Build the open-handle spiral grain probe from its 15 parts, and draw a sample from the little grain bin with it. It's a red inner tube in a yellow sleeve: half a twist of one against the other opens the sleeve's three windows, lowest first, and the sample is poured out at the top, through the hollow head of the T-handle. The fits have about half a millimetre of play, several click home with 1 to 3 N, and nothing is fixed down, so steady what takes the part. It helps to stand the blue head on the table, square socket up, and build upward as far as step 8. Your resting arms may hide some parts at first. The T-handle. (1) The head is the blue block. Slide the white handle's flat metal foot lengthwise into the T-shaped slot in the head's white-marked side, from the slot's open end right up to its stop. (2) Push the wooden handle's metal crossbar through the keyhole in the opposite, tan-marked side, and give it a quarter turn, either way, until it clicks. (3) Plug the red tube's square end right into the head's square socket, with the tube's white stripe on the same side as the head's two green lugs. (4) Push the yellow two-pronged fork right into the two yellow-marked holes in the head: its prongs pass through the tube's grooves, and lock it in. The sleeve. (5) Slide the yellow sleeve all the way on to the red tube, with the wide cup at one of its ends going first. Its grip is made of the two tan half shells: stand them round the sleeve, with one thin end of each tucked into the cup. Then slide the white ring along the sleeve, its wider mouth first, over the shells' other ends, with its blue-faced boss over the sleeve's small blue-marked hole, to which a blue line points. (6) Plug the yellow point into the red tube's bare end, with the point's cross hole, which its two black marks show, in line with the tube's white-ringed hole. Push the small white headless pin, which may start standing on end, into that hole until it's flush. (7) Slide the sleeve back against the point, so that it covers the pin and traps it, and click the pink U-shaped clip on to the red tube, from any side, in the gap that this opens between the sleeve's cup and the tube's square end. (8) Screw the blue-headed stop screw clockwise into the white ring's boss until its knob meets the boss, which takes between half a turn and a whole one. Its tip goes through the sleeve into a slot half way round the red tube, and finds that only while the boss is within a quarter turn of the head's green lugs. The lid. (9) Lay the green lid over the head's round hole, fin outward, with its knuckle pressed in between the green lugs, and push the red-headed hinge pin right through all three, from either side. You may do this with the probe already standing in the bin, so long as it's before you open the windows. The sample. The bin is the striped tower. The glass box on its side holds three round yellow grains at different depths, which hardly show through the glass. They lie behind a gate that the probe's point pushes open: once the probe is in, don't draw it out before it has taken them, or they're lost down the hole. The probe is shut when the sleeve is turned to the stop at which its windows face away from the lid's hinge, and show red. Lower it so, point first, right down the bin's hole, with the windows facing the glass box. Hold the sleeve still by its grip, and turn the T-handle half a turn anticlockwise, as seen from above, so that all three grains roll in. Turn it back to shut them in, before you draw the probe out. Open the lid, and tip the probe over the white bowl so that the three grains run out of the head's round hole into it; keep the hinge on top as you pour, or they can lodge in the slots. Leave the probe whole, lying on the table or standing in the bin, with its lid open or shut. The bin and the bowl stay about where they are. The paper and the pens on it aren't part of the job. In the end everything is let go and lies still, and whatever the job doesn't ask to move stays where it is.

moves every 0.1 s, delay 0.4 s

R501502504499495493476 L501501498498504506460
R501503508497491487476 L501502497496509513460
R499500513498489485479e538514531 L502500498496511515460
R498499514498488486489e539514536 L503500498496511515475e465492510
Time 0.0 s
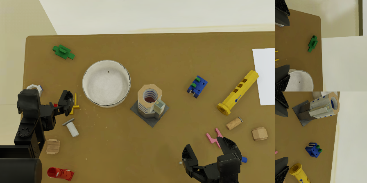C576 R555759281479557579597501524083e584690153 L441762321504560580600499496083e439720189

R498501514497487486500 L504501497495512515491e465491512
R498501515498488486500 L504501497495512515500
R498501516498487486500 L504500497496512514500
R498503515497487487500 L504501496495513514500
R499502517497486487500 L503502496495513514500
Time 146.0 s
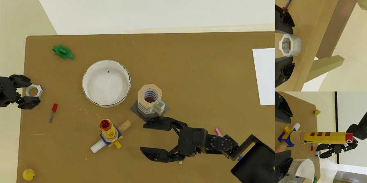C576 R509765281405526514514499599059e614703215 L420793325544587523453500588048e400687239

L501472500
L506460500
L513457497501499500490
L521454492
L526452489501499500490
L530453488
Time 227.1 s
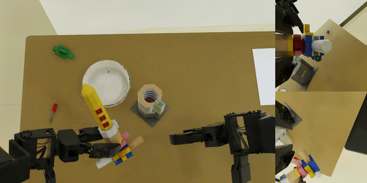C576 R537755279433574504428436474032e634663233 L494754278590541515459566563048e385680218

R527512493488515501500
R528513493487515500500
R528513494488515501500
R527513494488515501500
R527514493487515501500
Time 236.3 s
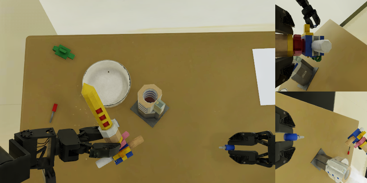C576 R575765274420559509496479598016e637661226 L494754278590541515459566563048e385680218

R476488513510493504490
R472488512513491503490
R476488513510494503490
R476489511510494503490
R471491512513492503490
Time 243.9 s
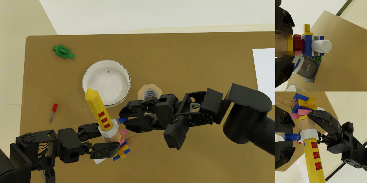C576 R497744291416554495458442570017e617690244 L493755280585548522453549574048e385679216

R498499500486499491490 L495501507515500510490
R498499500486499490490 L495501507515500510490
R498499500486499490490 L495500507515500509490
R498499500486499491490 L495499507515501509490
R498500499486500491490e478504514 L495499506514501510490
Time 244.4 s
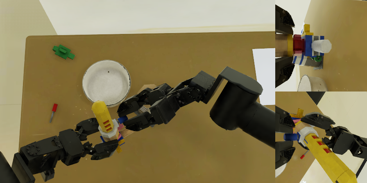C576 R497744290426563477450470581017e611690252 L491757284577553535449519584048e384678214

R498500500486500491490e477503514 L495499507514500510490
R498499500485499491490 L496498507515500509490
R498499500485499491490 L496497507515500509490
R498500499486499491490 L496498506514500509490
R499499499487499492490 L497497506513501509490
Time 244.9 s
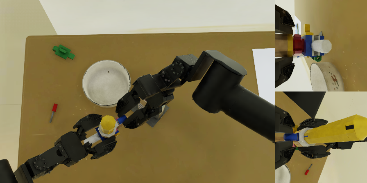C576 R496744290438567459447502585017e601691260 L488757287568554549449486585048e384678213

R499499499491500494490 L498498504509501506490
R498499500490500494490 L497497504509500506490
R498499499488499493490 L497497505512500508490
R498499499491500495490 L498498504509500506490
R498499499496500498490 L499499501504500502490
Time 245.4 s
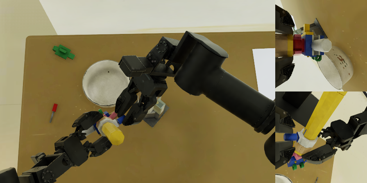C576 R496744290448563442448531580017e590690268 L486756291561549562454458579048e384679213

R498498499e499495504
R498499499e500495503
hold
hold
hold
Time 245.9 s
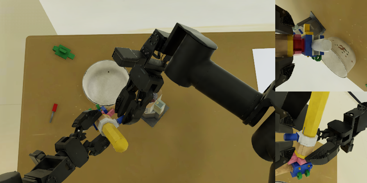C576 R496744290453559434452545575017e583688272 L485755293558546568458445572048e385680213

hold
hold
R500499500500500500514
R500499500500500500512
R500499500500500500510
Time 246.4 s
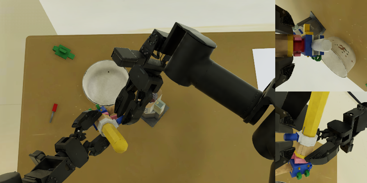C576 R496744290453559434451545575017e583687273 L485755293557545568458445572048e384680212

hold
hold
hold
hold
R501501501506500504500 L502502498495500497490
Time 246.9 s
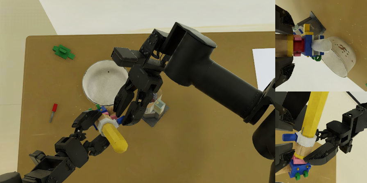C576 R495743290453558434451545574027e584687272 L485755293558545568458445572048e384680212

R501501500513501508500 L503503496490499493490
R502501499515501510500 L502502497488499492490
R500499497514500510500 L501502497489499493490
R500500497514500510500 L501501497489499493490
R501500498514500510500 L502501497488500492490
R502500498514500510500 L502500498489500492490
R501500498514500510500 L502499498489499492490
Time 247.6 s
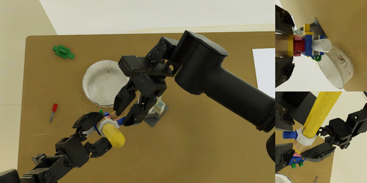C576 R495744290446564445448526582027e592688268 L487756290561550562454460579048e384680213

R501501497514500509500 L503500496489499492490
R501501498514501509500 L503500496489499492490
R501500498514501510500 L503499496488499493490
R502501498514500510500 L503498497488500493490
R501501497514500509500 L503498497489500492490
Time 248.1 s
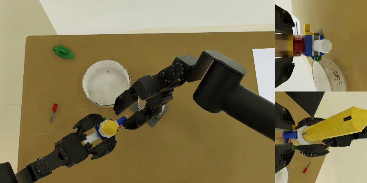C576 R495743290434566464447493584027e604690259 L488757287568553551449484585048e384679213

R501501497514501509500 L503499497489499492490
R501501497514500510500 L504498496488499492490
R502502498514500510500 L504497496488500492490
R502502499513501509500 L504497496489500492490
R503502499513501509500 L504497496489499492490
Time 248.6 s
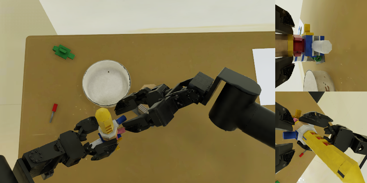C576 R495743290423561483452461579027e613690250 L490757284574554539448510585048e384678214

R502502498514501509500 L503497496488499492490
R502503499514501509500 L504496495488500492490
R503503499507501505473e502505490 L503497498493500495490
R503503500501500501473e500504494 L502498500
R501500502500500500482
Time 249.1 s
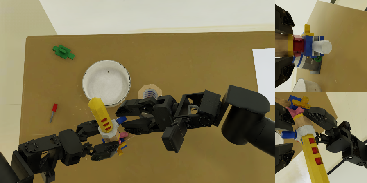C576 R495743290413549499462433564027e618690243 L492757281581551529450535579048e384679215

R500500502500500500484
R500500502500501500484
R500500502500501500484
hold
hold
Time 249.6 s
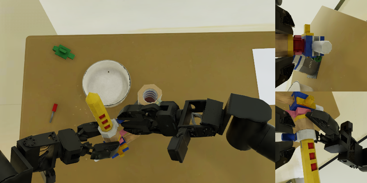C576 R495743289410544504466426557017e619691240 L492756281584549525451544575048e384679216

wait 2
L499501502506501504490
L497502504512501508490
L496502505514501509490
L496502504514501509490
R500500499 L496502504514500509490
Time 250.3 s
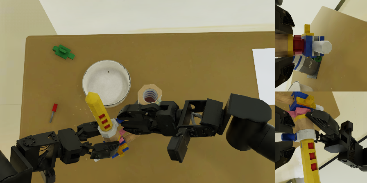C576 R495743290410544504466426558017e619691240 L492756281583549526451543576048e384679215

L496502504514500509490
L496501504514501509490
L496500504513501509490
L498500502508500506490
L498500503508500505490
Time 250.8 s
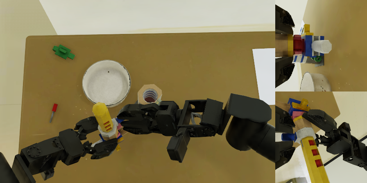C576 R495743290410544504467426558017e619691240 L490757285575554538448513584048e384678214

L497500504512501507490
L498500503509501506490
L499500500503500502490
hold
hold
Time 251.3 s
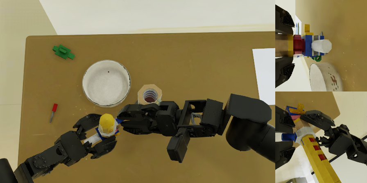C576 R495743290410544504467426558017e619691240 L488757288569554549449489585048e384678213

hold
R500500500495499497490
R500501500490499493490
R499500502489500492490
R499500502488500492490
R499500502488499492490
R499500502489499492490
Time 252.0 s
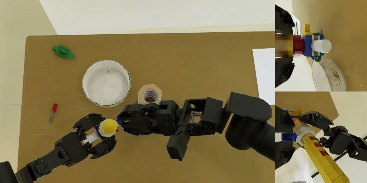C576 R495743289412547501464430562017e618691241 L488757288567553551449483585048e384679213

R500500502489500492490
R500500502489500491490
R500501502489499491490
R499501502488499492490
R499501502488500492490
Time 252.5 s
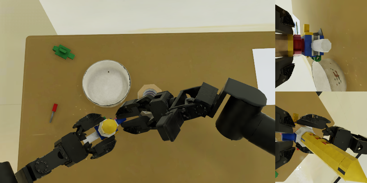C576 R495743289419557488455452575017e615691246 L488757288567553551449483584048e384678213

R500501502488500492490
R500501502488500492490
R500501502489499491490
R500501502489499491490
R500501502488500492490e480503512
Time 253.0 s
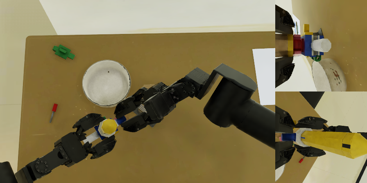C576 R495743289428564473448477583017e608691253 L488757288567553551449483584048e384678213

R500501502488500492490e480503511
R500501502488500492490
R500502502488500492490
R500502502488500491490
R500502501488500491490
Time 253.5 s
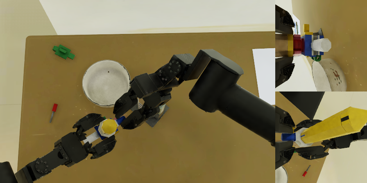C576 R495743289438566457446504584017e600692261 L488757288567553551449483584048e384678213

R500500500500500500490
R500500500500500500490
R501500499497500498490
hold
hold
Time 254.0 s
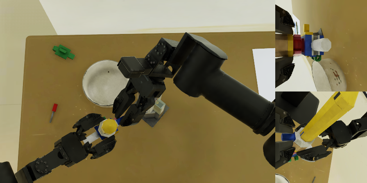C576 R494743289446563444447526581016e590691267 L488757288567553551449483584048e384678213

hold
R500500499500499500514
R500500499500499500513
R500500499500500500511
R499500499500500500505
hold
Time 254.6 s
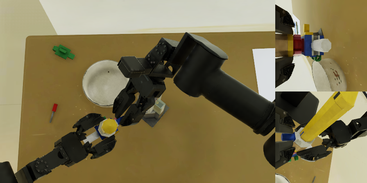C576 R495743289446563444448528581017e590691267 L488757288567553551449483584048e384678213

hold
hold
hold
hold
hold
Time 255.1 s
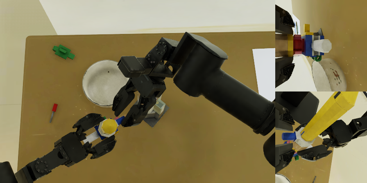C576 R495743290446563444448528581028e590690267 L488757288567553551449483584048e384679213

R506491506 L499506494498492498490
R513484514 L498511489497484497490
R514484517 L501516480495483495490
R510489513 L502516479495484494490
R504494506 L501518479496483494490
R502498503 L500520479496483494490
Re503493503 L501522479496484494490
Re504492504 L500521483498486495490
R503501503 L501516487499491496490
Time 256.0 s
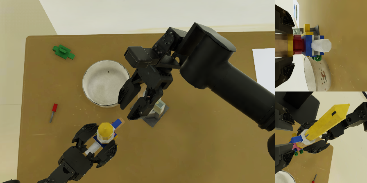C576 R499738294447563443448528580028e592688269 L486762283554552567427490567048e386683209

R502501502 L502513491499495497490
R501500501 L501511495499496498490
L501511496499497499490
L501509496500498499490
L501507496500498499490
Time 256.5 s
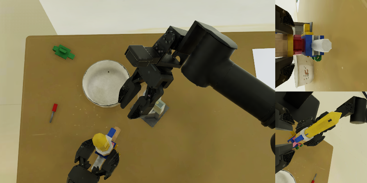C576 R499737294446563444448528581028e593686270 L485771276541550576412499548048e391692204

L501507497
Re502494503 L502508498
Re502494503 L502507498
R502501501 L502504498
L502501499
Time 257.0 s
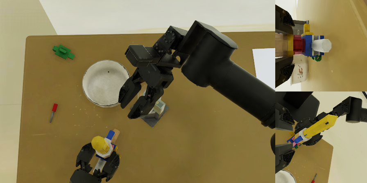C576 R499737294446563444448528581028e593686270 L484776275537550578410501543048e393695203

L502501499
L502501498
L502501498
L501501499
L501501499
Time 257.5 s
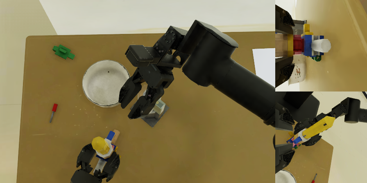C576 R500737294446563444448528581028e593684270 L484778275537550578410501543048e394697202

L501501498
L501501498
L501501499
L501501499
L501501498
L501501498
L501501499
L501501499
L501501498
L501501498
L501501499
L501501499
L502501498
L502501499
L501501499
L501501498
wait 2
L501500499
L500500500
L500500500500500500514
L500500500500500500513
L500500500500500500511
L500502499500500500505
L500502499
L500502498
L500502498
L499502498
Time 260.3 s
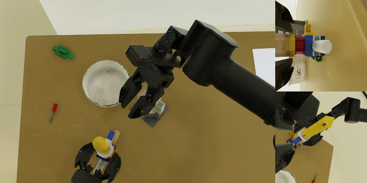C576 R500737294446563444448528581028e594684270 L485777275538549578410501543059e394697202

L499502498
L499502498
R499501499506497506536 L494495486
R498503498511495512536 L490488474
R500502497507497508527 L493494479
R500501497507497507511 L488495483
R498500498511495510500 L478491481
R499502497508496507500 L481495482
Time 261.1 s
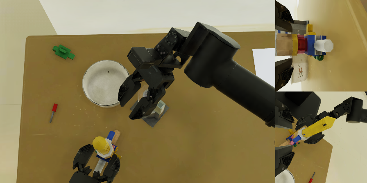C576 R499738294444563446444520581045e595685269 L483775272537549579410501543060e393695201

R499501497507497506500 L479498488
R498501498509496508500 L471498491
R500502498509496508500 L464501490
R499502497509496508500 L464503492
R499502497510496508500 L463504495
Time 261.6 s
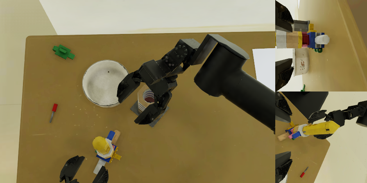C576 R499739293439563452438499578063e600687264 L475771264538549579410501543060e387686197

R499502497510496507500 L465505497
R499503496512496508500 L471505498
R498503496514495510500 L476504499
R499504494515494510500 L486503499
R499504496515494510500 L494503499
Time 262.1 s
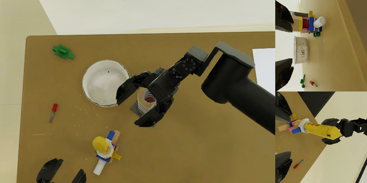C576 R498740292433562459434477572063e603689260 L458770262538549579410501543060e382677195

R499504496515495510500 L499502499
R499505496516495509500 L499502499
R500505495516495508500
R498503495516495508500
R498503495517495508500
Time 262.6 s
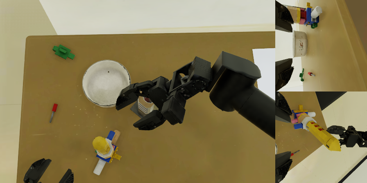C576 R497742290426560469435447554063e607691256 L450771262538549579410501543060e381673195

R498503495517495508500e504507487
R498503494517495507500e504508486
R497502495517496507500
R497502494517496507500
R498503494517496506500
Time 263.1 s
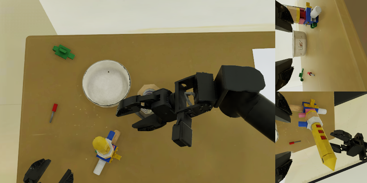C576 R497745289420558481439425528063e609692251 L450771262538549578410501543060e381673195

R497503493518495506500
R497502494518496505500
R497502495518497505500
R497502494518496505500
R497503493518497504500
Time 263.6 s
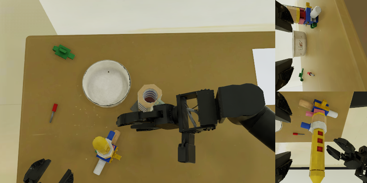C576 R496749286416553493447415496063e613695244 L450771262538549578410501543060e381673195

R497503494518497504500
R497502492518497503500
R497503493518497502500
R496503491518497503500
R496504492518498503500
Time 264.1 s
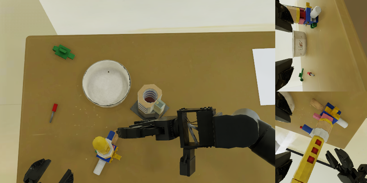C576 R495751284413548505453419464063e616695236 L450771262538549578410501543060e381673195

R497504491518498502500
R497504491518498501500
R497504492518498501500
R496504492518499501500
R497505492518499500500
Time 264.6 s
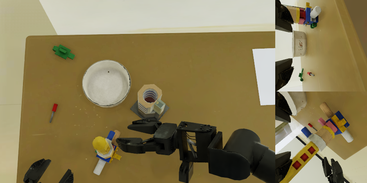C576 R495754282411542517457437435063e619696229 L450771262538549578410501543060e381673195

R497506492518499499500
R497505494518500499500e495509484
R497505493518500499500e494509484
R497507493517501499500
R497509492517501498500
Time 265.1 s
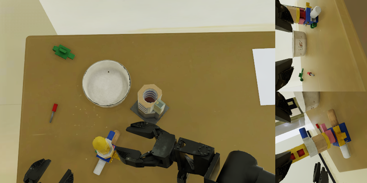C576 R494757279411535529459465416063e619698222 L450771262538549578410501543060e381673195

R496513487511500499500
R496514487505500500500
R496512489504500500500
R497509491503500500500
R498505495
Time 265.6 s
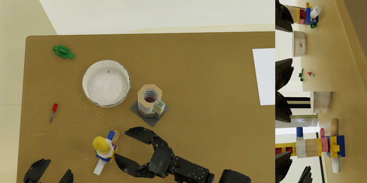C576 R492761275412528539458495409063e616702216 L450771262538549578410501543060e381673195

R498503496
R497502497
R497504495e498501505
R497504496e498501507
R498504496
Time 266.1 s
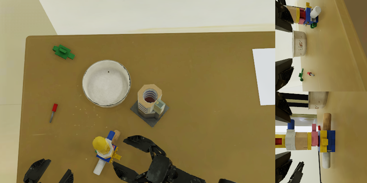C576 R491766271413527540458500409063e613704213 L450771262538549578410501543060e381673195

R498503497
R497500498
R498499499
R499498500
R498498500
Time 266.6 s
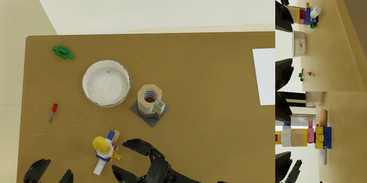C576 R491769268413527540458500409063e612705214 L450771262538549578410501543060e381673195

R498498501
R498498501
R498498500
R498498500
R498498501
R498498501
R498498500
R498497500
R498497501
R498497501
R499498501
R499498500
R498498500
R498498501
R499498501
R499498501
R498498501
R498498501
R499498501
R499498501
R498498501
R489500505501501501500
R482502508
R485502507
R489503506
R489503506501500501500
R488500505e491505511
